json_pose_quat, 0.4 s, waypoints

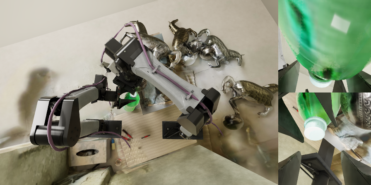R 197 42 417, -16 16 -97, 86 -47 -22, 51. L 174 52 357, -4 -97 -25, 97 2 -26, 58. Camera 73 10 962, 19 2 -98, 2 -100 -1
{"right": {"position": [0.197, 0.042, 0.417], "rotation": [0.111, -0.856, -0.504, 0.028], "gripper": 0.051}, "left": {"position": [0.174, 0.052, 0.357], "rotation": [0.359, 0.493, 0.619, -0.496], "gripper": 0.058}}

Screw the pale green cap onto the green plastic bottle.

{"right": {"position": [0.198, 0.034, 0.420], "rotation": [0.104, -0.858, -0.502, 0.032]}, "left": {"position": [0.177, 0.054, 0.354], "rotation": [0.357, 0.496, 0.626, -0.485], "gripper": 0.057}}
